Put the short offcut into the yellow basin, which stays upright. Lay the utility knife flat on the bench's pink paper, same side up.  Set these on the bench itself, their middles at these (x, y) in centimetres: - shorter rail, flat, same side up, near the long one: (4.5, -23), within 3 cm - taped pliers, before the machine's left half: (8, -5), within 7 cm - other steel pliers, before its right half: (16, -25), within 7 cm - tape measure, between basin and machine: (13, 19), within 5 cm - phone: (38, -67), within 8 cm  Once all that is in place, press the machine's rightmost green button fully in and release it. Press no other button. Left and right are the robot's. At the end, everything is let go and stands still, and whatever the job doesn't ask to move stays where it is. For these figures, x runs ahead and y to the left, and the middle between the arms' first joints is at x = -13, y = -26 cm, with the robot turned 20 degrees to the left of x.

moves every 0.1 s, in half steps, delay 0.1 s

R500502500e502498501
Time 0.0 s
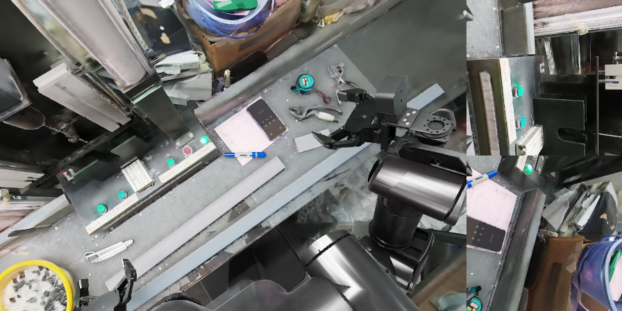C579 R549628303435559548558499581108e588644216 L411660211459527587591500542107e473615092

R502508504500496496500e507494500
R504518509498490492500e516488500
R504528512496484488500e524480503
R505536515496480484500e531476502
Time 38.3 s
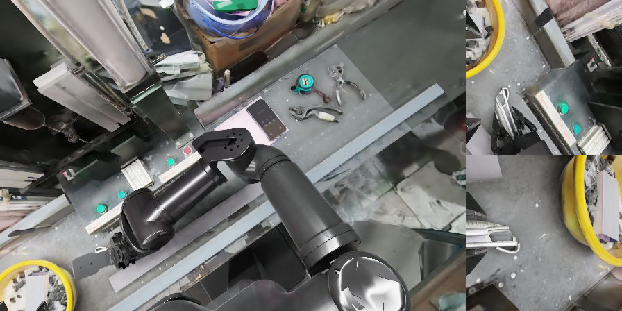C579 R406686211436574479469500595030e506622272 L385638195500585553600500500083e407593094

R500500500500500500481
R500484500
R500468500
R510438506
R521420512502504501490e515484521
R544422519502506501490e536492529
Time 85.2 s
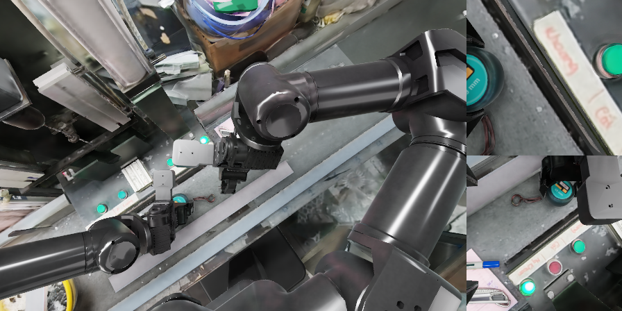C579 R492646271474597501503500600095e577580286 L456682248499597525600500502066e394571207

L461412472501504498490e454440426
L440416452502506501490e445438402
L430426442502508501490
L425432434502508501490
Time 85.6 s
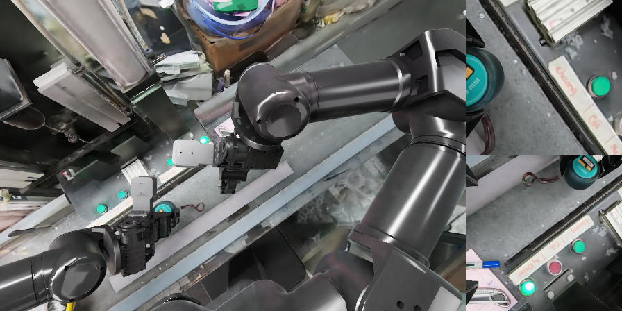C579 R492646271474597501503500600095e577580286 L444665237501597525600500496066e385559187

L422432435502506501490
L424432436502506501490
L423432438502506501490
L423430438503506499490
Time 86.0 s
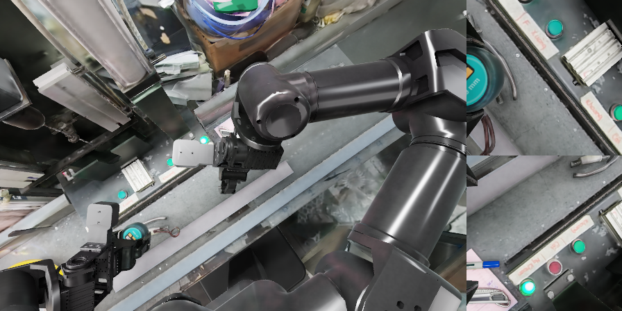C579 R492646271474597501503500600095e577580286 L431654224503597524600500491066e380555162

L423430438504506500490
L431436447504506500490
L440444457504506500490
L463466480
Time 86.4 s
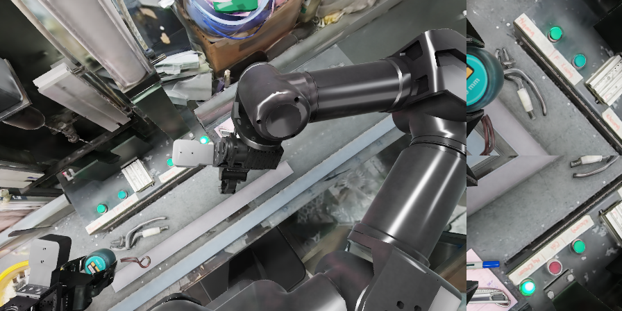C579 R492646271474597501503500600095e577580286 L417642211504597524599500485066e379560137

L488486500
hold
hold
hold
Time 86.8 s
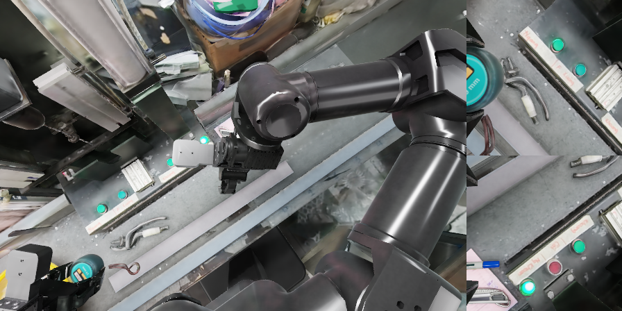C579 R492646271474597501503500600095e577580286 L415640211504596526599500485066e380563132

L496500502e501496503
L487506513501498498490e500496504
L471512525503496499490e498498508
L459518534504496498490e497502510
L446524540507498497490e496504511
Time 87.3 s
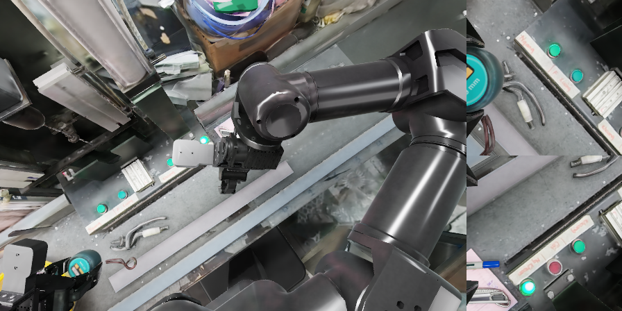C579 R492646271474597501503500600095e577580286 L411643215505596528599499486066e379563133

L435530543507498497490e495504513
L426534537e494504515
L419538531503500499490e494506518
L415540526502502501490e494506515
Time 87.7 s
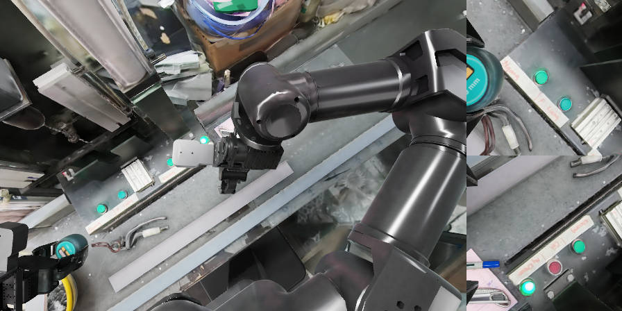C579 R492646271474597501503500600095e577580286 L396649224506595532599499485066e378564136

L415542514497504501490e494506518
L417542506495506501490e494508518
L421536499495506504490e494508515
L432532492493504503490e496506511
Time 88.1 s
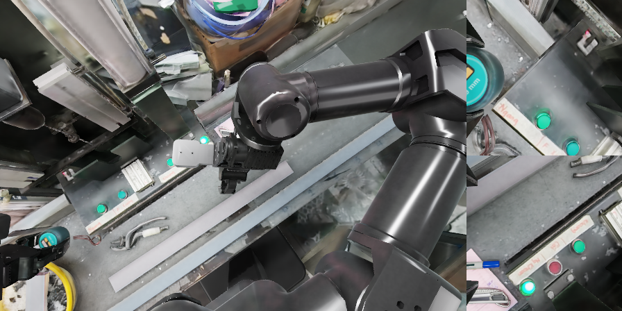C579 R492646271474597501503500600095e577580286 L379657225506595529598500481066e377566139

L444528488492504502490e496506511
L458522489495504501490e497504510
L474512496e500502504
L489506498e498500503
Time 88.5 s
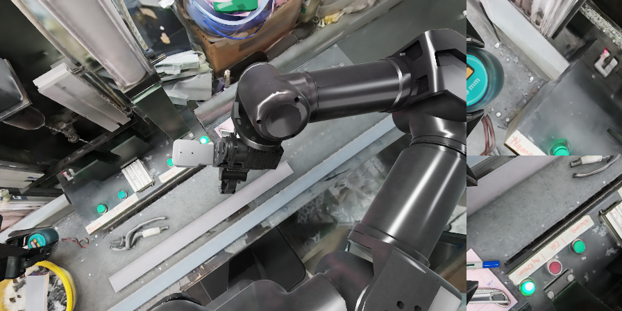C579 R492646271474597501503500600095e577580286 L370661223506596526598500479066e376567140

hold
hold
hold
hold
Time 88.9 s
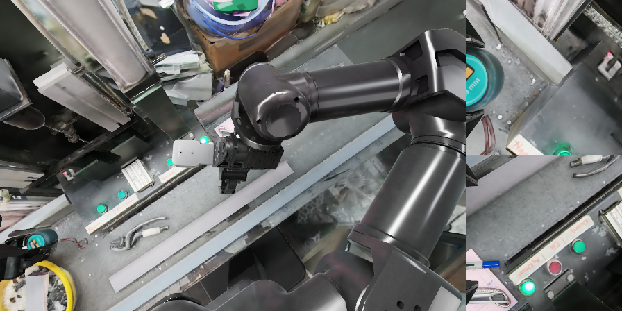C579 R492646271474597501503500600095e577580286 L370662223506596526598500479066e376567141

L496528500
L491558495
L493564489
L494566487
L491570492
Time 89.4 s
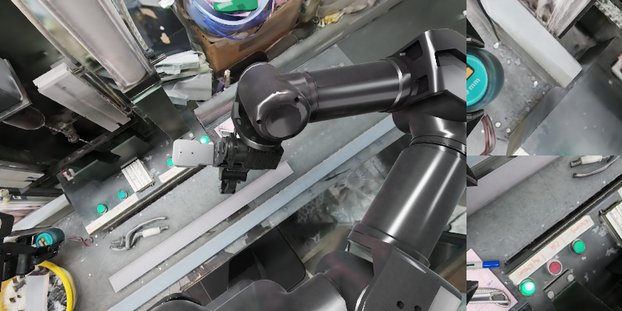C579 R492646271474597501503500600095e577580286 L368672223506596527598500478066e375570143

L493566489
L497556489
L499550495
L499534497
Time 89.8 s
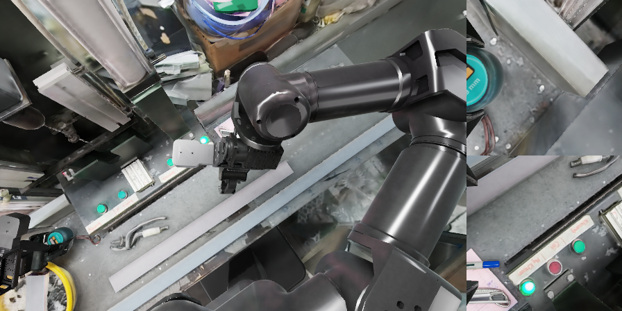C579 R492646271474597501503500600095e577580286 L368685222506596526598500479066e374573147

L499518497
L499504502499500502514
L499500502499500502514
L499500502500500500512
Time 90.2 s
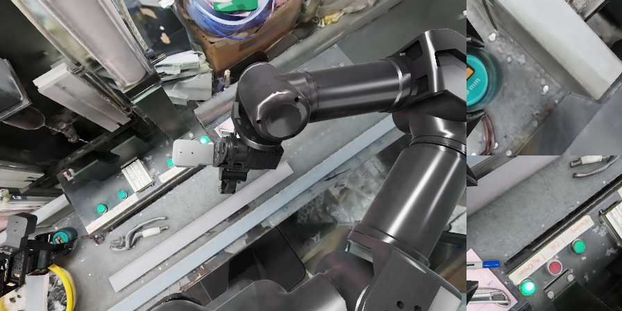C579 R492646271474597501503500600095e577580286 L368686222505597526598500478075e374574148

hold
hold
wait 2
L501484498
L501468498
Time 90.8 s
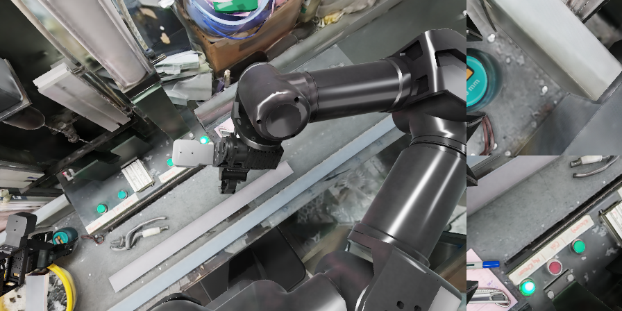C579 R492646271474597501503500600095e577580286 L367685221506597525598500479078e374573147

L504440498
L507422492
L519418476
L532424458
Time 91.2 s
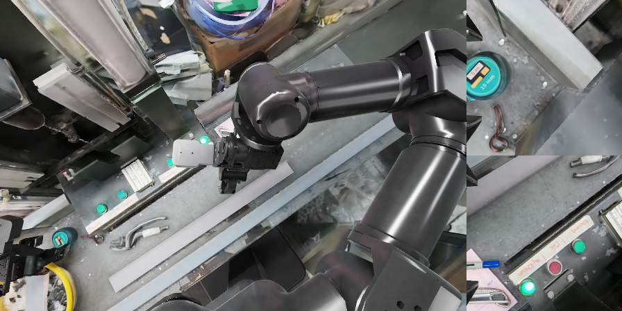C579 R492646271474597501503500600095e577580286 L369672218505597524598500479078e376574138

L538438455
L534446467
L518468485
L509484505
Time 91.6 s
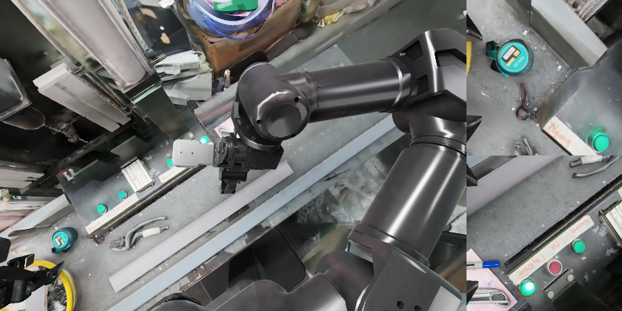C579 R492646271474597501503500600095e577580286 L375663210506597525598500479078e379582125

L501496503
hold
hold
hold
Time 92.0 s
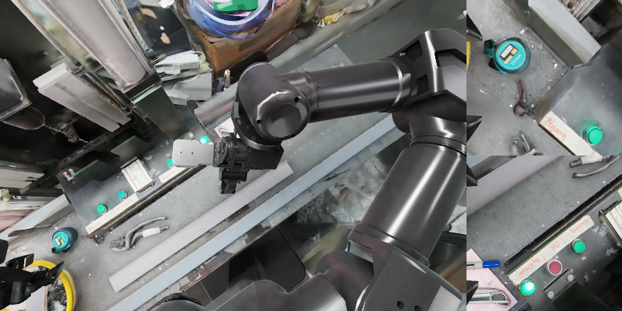C579 R492646271474596501504500600095e579580285 L375662210506597525598500479078e380584124

R499510521497512501500e507504497
R506544576492544502500e530514485
R537592645487582502500e556528468
R600638695489604498500e573534453
R669660701495604492500e576530443
